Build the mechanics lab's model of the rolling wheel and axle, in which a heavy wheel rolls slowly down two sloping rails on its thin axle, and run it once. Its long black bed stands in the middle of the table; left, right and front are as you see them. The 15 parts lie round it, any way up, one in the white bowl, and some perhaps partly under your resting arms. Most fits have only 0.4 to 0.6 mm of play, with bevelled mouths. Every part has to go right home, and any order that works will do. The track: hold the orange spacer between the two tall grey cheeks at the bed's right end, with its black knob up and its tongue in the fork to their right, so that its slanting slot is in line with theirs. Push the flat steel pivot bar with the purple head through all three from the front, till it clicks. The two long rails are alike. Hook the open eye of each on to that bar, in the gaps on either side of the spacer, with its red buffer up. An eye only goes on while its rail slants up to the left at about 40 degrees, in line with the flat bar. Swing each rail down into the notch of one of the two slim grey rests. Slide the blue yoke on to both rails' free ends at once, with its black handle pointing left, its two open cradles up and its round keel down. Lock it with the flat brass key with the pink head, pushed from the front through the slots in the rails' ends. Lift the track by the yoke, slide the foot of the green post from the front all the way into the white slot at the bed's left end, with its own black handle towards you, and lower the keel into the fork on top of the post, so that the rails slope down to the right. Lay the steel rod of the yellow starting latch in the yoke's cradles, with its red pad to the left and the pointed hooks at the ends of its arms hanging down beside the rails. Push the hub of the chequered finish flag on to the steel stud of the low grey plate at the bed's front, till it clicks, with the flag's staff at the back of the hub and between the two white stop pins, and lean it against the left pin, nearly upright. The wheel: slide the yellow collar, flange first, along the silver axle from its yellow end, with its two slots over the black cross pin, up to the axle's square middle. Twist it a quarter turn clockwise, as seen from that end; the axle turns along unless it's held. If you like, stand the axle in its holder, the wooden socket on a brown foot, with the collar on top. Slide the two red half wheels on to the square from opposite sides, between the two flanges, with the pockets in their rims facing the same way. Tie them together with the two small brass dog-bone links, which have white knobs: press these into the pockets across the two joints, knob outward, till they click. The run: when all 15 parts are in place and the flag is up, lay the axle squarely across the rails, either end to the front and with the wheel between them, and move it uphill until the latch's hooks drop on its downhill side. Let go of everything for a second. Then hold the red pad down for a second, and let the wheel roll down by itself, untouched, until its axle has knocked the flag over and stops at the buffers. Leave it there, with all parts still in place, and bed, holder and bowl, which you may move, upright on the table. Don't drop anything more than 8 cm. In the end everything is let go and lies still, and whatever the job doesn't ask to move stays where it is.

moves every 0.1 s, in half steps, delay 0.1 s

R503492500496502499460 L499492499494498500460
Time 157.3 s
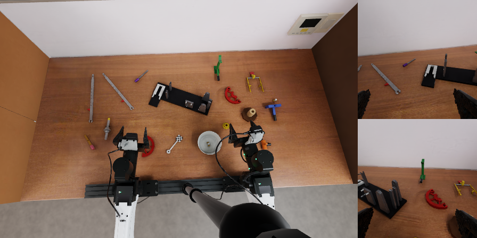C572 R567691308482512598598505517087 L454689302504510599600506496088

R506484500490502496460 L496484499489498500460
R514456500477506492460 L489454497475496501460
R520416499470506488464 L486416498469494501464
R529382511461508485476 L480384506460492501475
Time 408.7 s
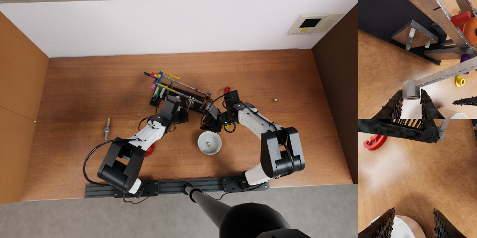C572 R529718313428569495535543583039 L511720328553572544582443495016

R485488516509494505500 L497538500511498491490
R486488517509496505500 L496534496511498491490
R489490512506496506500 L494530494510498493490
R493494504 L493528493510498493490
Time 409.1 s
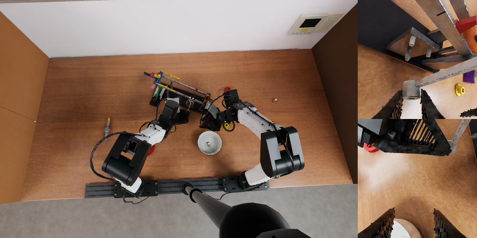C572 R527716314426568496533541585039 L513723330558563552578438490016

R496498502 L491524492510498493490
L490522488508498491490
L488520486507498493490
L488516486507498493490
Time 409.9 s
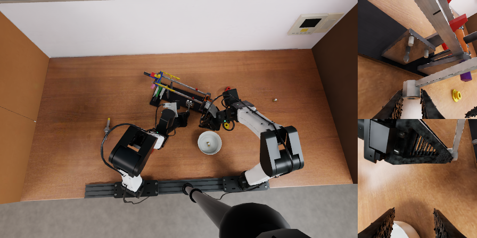C572 R527716315426567496532541585039 L513724330563546562570432479016

L485508481506498494490
L485506483507498496490
L485506483507498496490
L485504486507498496490
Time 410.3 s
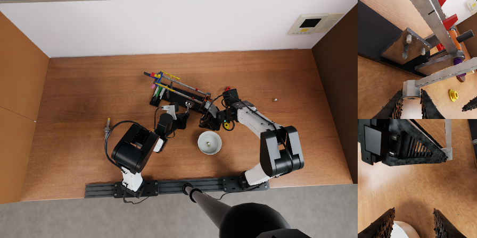C572 R527716315426567496532541585039 L512723328565538566567430475016

L486506492
L487506499503498497490
L487506505
L487510507
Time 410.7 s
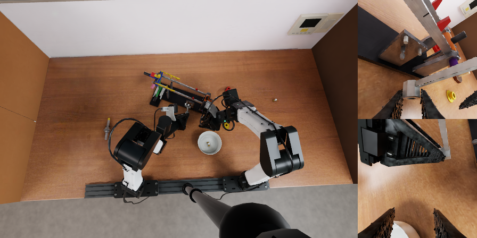C572 R527716315426567496532541585039 L512723329566535567566429473016

L489508512
L491500516
L493496521
L495494523
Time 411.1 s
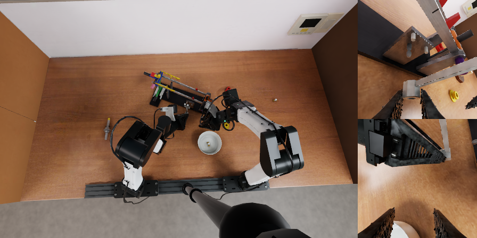C572 R527716315426567496532541585039 L511724329565536566566429474016

L493496519
L492498514
L493498513
L493498510
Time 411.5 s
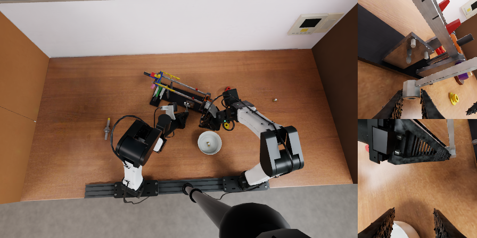C572 R527716315426567496532541585039 L512724330566536566565429474016

L493496510
L493496510
L495496509
L497496506
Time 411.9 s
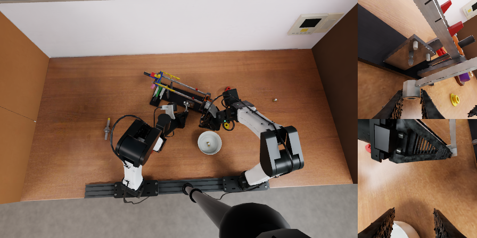C572 R527716315426567496532541585039 L511724331565536567566429474016

hold
hold
hold
L500498503
L502498507
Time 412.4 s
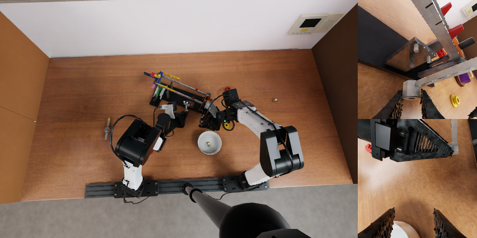C572 R527716315426567496532541585039 L511724332565536567566429474016

L502498513
L503498514
L502502510
L502504507
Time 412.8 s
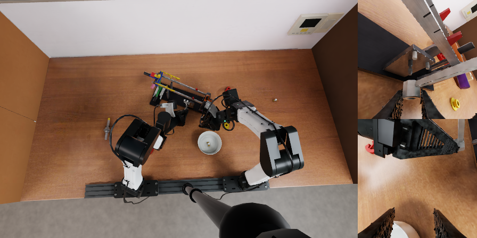C572 R527716315426567496532541585039 L511723334565535567566429473016

L502506507
L503506506
L502506504
L501506501
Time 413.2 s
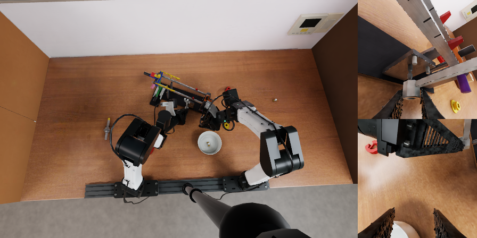C572 R527716315426567496532541585039 L512723335565535567566429474016

L500506500
L500504500
L500504500
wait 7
L500500503
L502500504
L503500506
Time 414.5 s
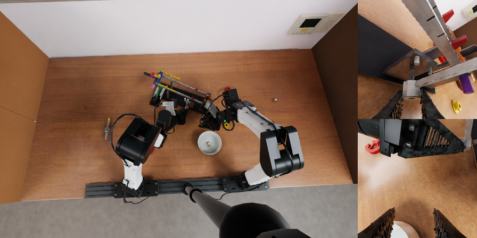C572 R527716315426567496532541585039 L512724336565536567566429474016

L503500506
L502500507
L502500507
L503500508
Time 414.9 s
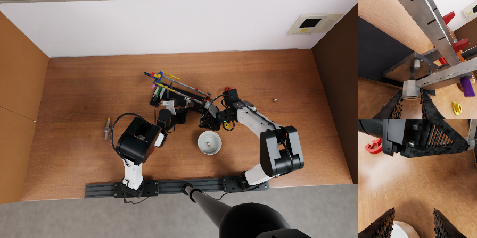C572 R527716315426567496532541585039 L512724337565536567566429474016

L503500506
L500500506
hold
hold
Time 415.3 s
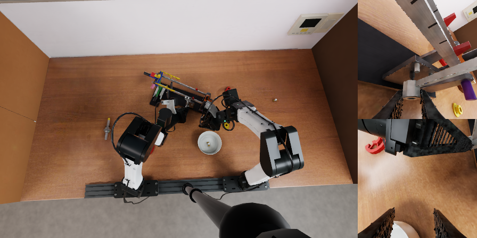C572 R527716315426567496532541585039 L512724338565536567566429474016

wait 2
L504500501
L509500503499500499490
L507500507
L506500511
L506500508
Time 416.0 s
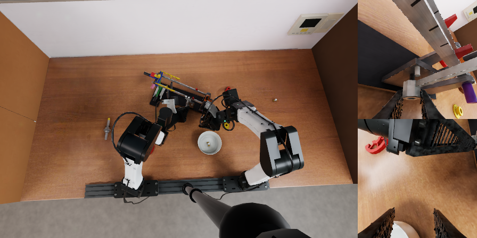C572 R527716315426567496532541585039 L513724339565536567566429474016

L506500511
L505500513
L505500513
L505500510
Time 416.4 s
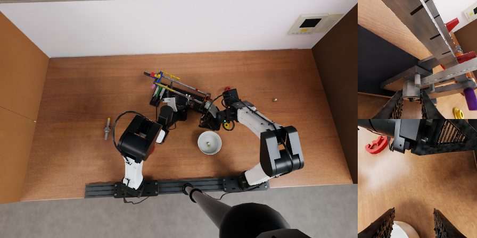C572 R527716315426567496532541585039 L514724341565536567565429474016

L504498507
L504498507
L504498507
L504498507
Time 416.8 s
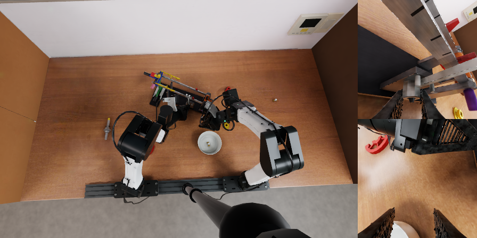C572 R527716315426567496532541585039 L514724341566536566565429474016

L504498507
L504498507
L504500507
L504498507
L503500506498498496490
L503500506497498492490
L501500501495498485490
L500500500491500478490
L499500499490500479490
L500500497490498482490
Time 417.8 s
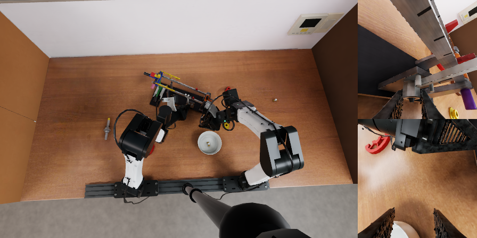C572 R527716315426567496532541585039 L514724341569532565559424474016

L499502499491498489490
L499502499494498492490
L499500499496498496490
L499502499496498496490
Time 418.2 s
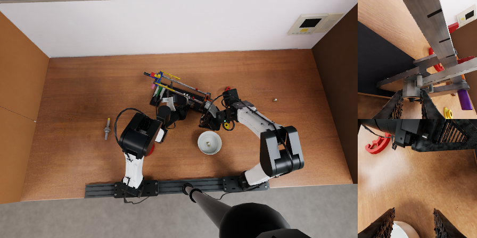C572 R527716315426567496532541585039 L514724341570531564556421476016

L499500499497498497514
L499502499497498497512
L499502499499498499510
hold
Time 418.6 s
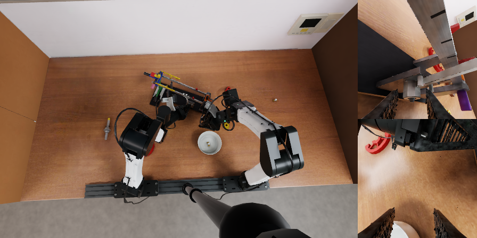C572 R527716315426567496532541585039 L514724341570531564555420478027

hold
hold
hold
hold
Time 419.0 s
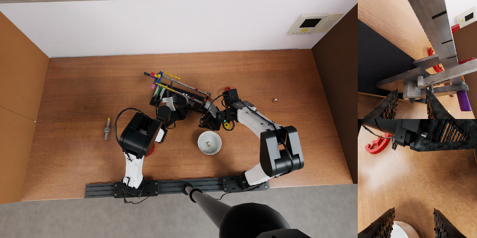C572 R527716315426567496532541585039 L514724341570530564555420478027

hold
hold
hold
L500502497
L501502496
L500502497
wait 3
R511498505503502491500 L498498496
R523494511504502484500 L496496493
R550484517509502464500 L484490485
R574474524516500446500 L474480478
R617476525522492422508 L449470482504498504500
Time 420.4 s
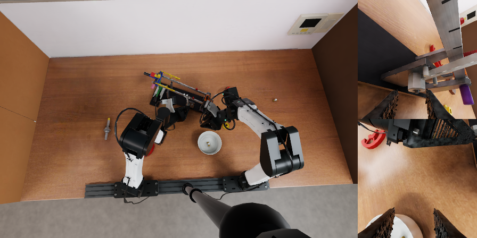C572 R531715314436576493538539584039 L512725338570532564556419479027

R651480527529486403508 L428464489507494510500
R669506522526478397500 L408456515513492518500
R676528515518474396500 L400450532519492526500
R639548510512480420500 L389452538519490535500
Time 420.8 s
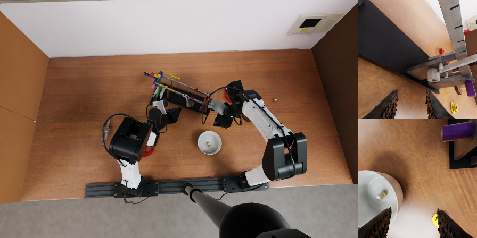C572 R551715317476597497543513589047 L496724338561540569564425487027

R599560506507484443500 L384450536521492539500
R561558494499490466500 L375442530521492542511
R541550481494494478500 L364436528522492546511
R528530482495496487500 L353426518521494550506
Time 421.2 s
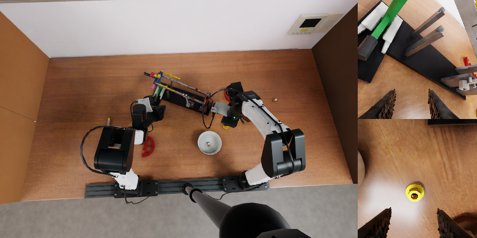C572 R561722319497600501539500592047 L474724339545553572579439495037

R521520484495498490500 L347420510518496553500
R518516481496498493500 L344418490516498556500
R517514483494498494500 L344420476514500558500
R515514481494498494500 L349438456509502558500
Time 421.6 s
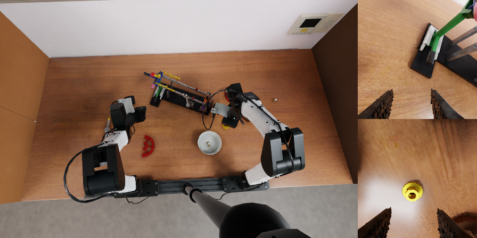C572 R562723319498600502539499592047 L449719333526564572591459504038

R517512483494498494500 L351456442503504558500
R514510485494498494500 L362470424496506557500
R510506493 L369474411492508555500
R506504494 L390474407491512550500
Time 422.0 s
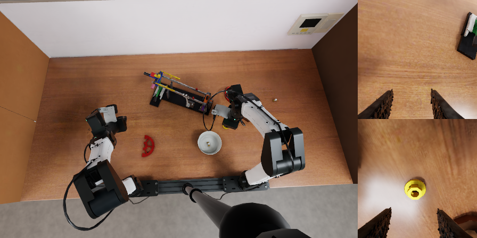C572 R563724318500600500538500593047 L426719317509575565598480510038

R503502494 L405476402490514546500
R500502497 L430480408488516539500
L444484414487516534500
L463500440491516527500
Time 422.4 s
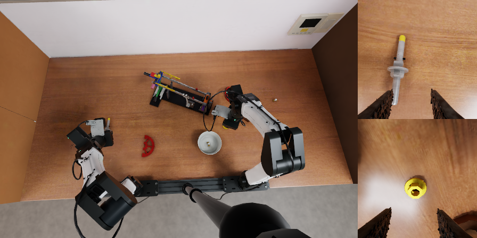C572 R563724317500600500538500593047 L413719300498582557599496509038

L472514463493514521500
L488526489496512513500
L495530509499510507500
L500526511499506501500
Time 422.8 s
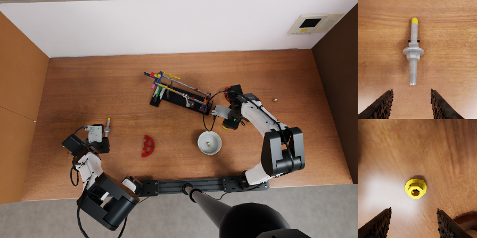C572 R563724317500600499538500593047 L409722296493583555600506505038

L506518508
L506506506
L506500506
L506498506
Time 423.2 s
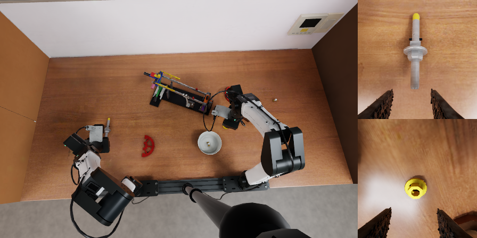C572 R563724317500600499538500593047 L409724297493584554600506504038

L506498506
L506498506
L504498504
L504498504
L503498503
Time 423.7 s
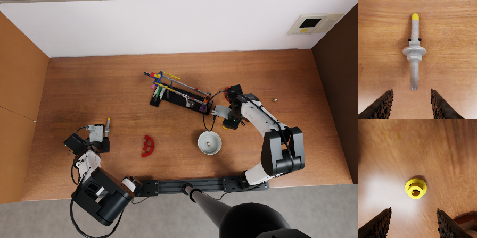C572 R563724317500600499538500593047 L409724297494584554600506503038

L503498503
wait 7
R501504501 L500504503
R503510500 L497508503503498497500
R504524498500496500500 L497524509504498490500
R506534497500494500500 L499534510505498486500
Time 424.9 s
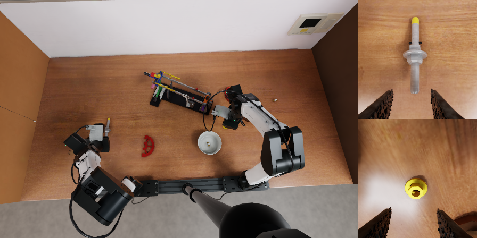C572 R563725318500600500538500593047 L409725299494583556600506503038

R507534493497492500500 L502532507504498484500
R507532490497494500500 L503524506503498489500
R506526494 L500520508501496493500
R504524493 L499518507
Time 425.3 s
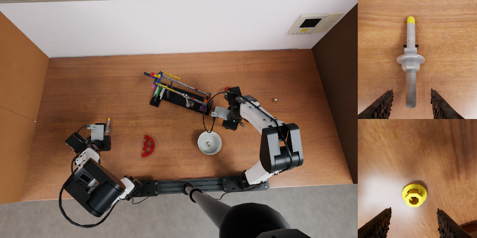C572 R564730318500600500536500593047 L409730301498582558600501502038

R504524493 L502520504
R504522493 L503520506
R504518493 L503516503
R506518494 L504516501
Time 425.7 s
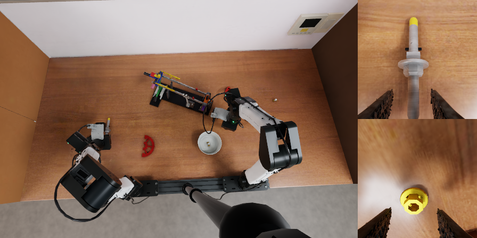C572 R564732317501600499535500593047 L409732303499581558600500503038

R504518496 L501516501
R504516493 L500514500
R505512491 L500512497
R504508493 L498508496
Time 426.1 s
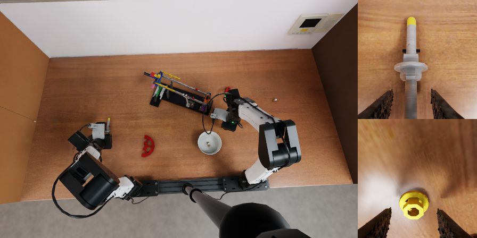C572 R564734317501600499535501594047 L409733303499581558600499503038

R504506496 L498506496
R504506496 L498506496
R504506496 L498506496
R504506496 L498506496
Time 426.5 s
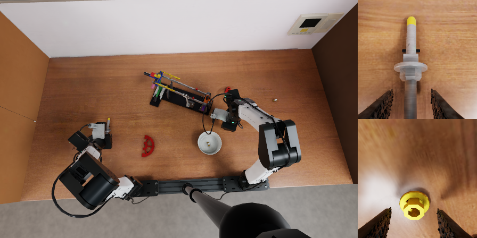C572 R564734317501600499535501594047 L409733303499581558600498503038

R503504497 L498504496
L497504497
hold
hold
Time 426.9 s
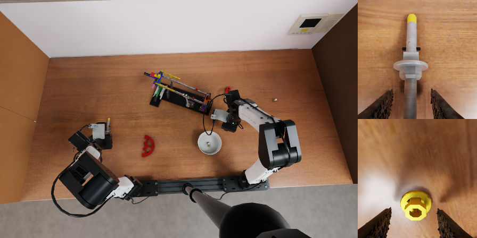C572 R564735317501600499534501594047 L409734303499582557600498504038

hold
R500500500500500500460 L500498500500502500463
R500500500500500500460 L500498500500502500463
R500500500500500500475 L500498500501502501486
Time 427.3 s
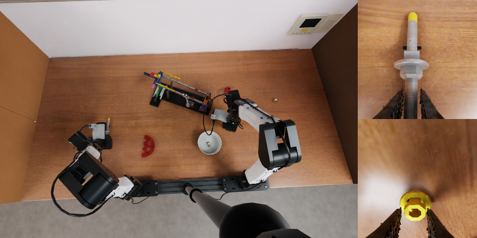C572 R564735317501600499534501594021 L409734303499582557600499504012

R500500500500500500479 L500498500501502501490
R500500500500500500479 L500498500500502500490
R500500500500500500479 L500498500500502500490
hold
hold
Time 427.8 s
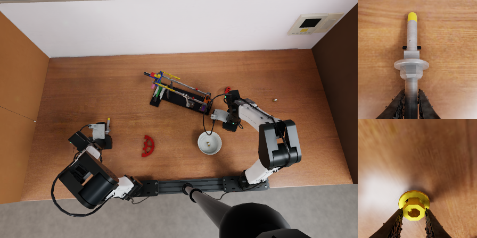C572 R564735317501600499534501594021 L409734303499582557600499504012

hold
hold
R500494500 L500492503
R500490500 L500488503
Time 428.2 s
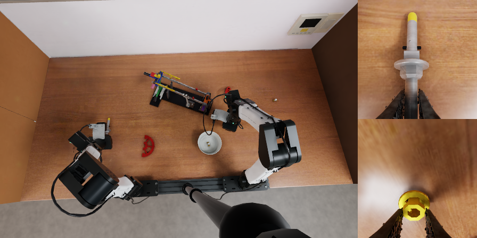C572 R564735317501600499534501594021 L409734303499582557600499503012

R501474501 L496468504
R500456503 L494450506
R481430523513496515490 L507426537509518508490
R456406558531490532490 L515408569516536512490
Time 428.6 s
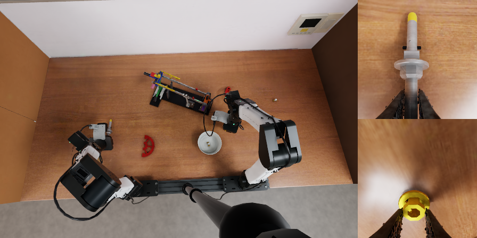C572 R565733314501600495534505594021 L413731301505585553600493502012

R425380588551480554490 L540394606524562515490
R398366596560468571490 L567392624530580515490
R393360583563460573490 L592394626534590513490
R397354568560456571490 L609402617533594509490
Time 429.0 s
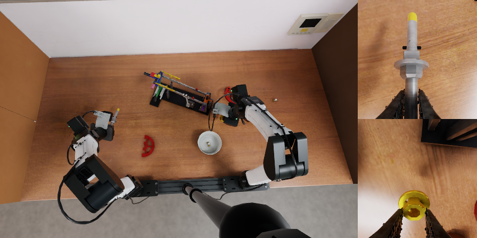C572 R554716328470593523524484596021 L425715319524580554591500459012

R401342549563450568490 L620408600533592506490
R401328541571444567490 L625406591535590503490
R406324521581434566490 L626408576538584500490
R412332497585428561490 L626410565538580498490
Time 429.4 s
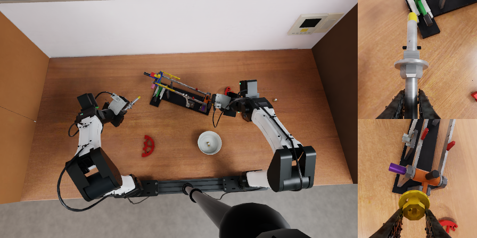C572 R543697338441569543513456589021 L443705330545576548567507426012

R427362464578428552490 L634408550538578495490
R438384444569430543490 L644404543539580493490
R452402432560436535490 L648402530541578492490
R461410430556442528490 L646404520541576489490
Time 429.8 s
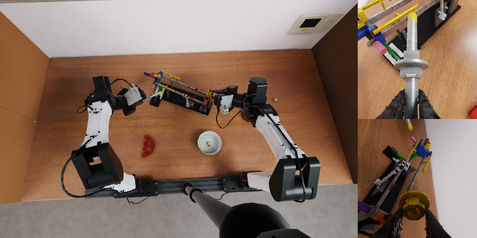C572 R535680337417535543502424565021 L465693336564569534531517407012

R470424430547450523490 L629414509538566486490
R476434436543456519490 L613422503534558485490
R472448443533462515490 L592434496528548485490
R465460450527468512490 L581442496525540485490
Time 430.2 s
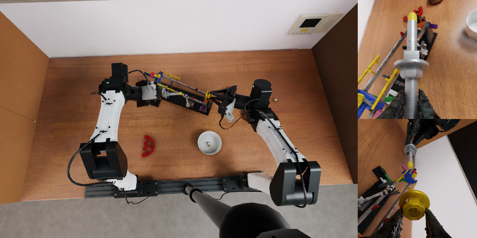C572 R531671331407518532498411545021 L484682336575562520501530405012

R461472463516476509490 L565450498521532487490
R461482471506484506490 L556454496518528487490
R468486478499488504490 L547460497514522488490
R477490486494492503490 L538466498511518488490
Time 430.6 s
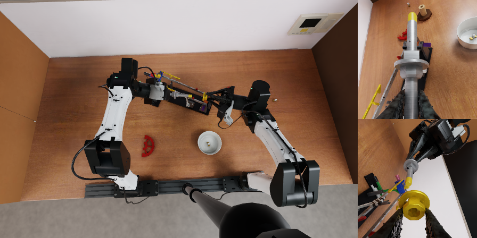C572 R527669328404513526497407536021 L492677334580559513488537408012

R486492489494494503490 L530472501510514490490
R487492490494496503490 L523476502508510491490
R488492492494496503490 L516478504505506491490
R491494492496496502490 L513480504505504491490
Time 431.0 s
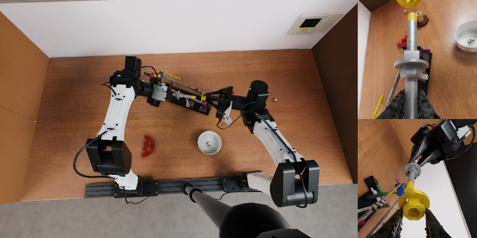C572 R526668328404513525497407536021 L495676333581558511484539410012

R491494492 L511480505504504493490
R491494492 L511482503503504491490
R493494493 L511482505504502493490
R496494496 L510486504503502494490
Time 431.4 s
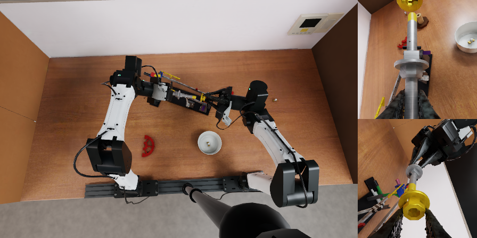C572 R525669327404513524497407537021 L495675333582556510484540410012

R497492497 L507490501
R497492497 L503494503
R499492499
R500492500
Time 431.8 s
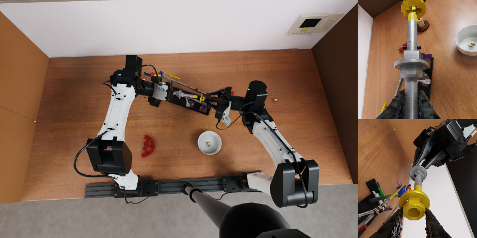C572 R525669327404513524497408539021 L496674333583555510484541410012

R500492500
R500492500
R500492500
R500492500
R500492500
R500494500
R500494500
R501496499
